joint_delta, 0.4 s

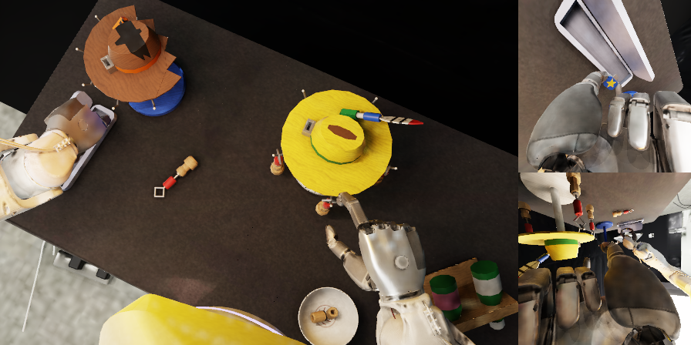R joints 75 -64 -15 122 -113 -30 -25, 386 -37 212, 30 67 -68, -88 -7 -47, 38, tips -45 -70 196, -43 -119 200, -22 -78 100, -2 -81 93, 16 -87 81. L joints 78 -90 -25 106 -131 9 -21, 341 479 62, 3 43 -90, 100 2 5, 28, tips -44 77 190, -42 118 196, -20 79 100, 0 81 94, 18 85 83. Camera 246 37 955, 20 10 -98, 45 -90 0

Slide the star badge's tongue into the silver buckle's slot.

R500500500500500500500499t500500500i500500500m500500500r500500500 L522447526529595431704472
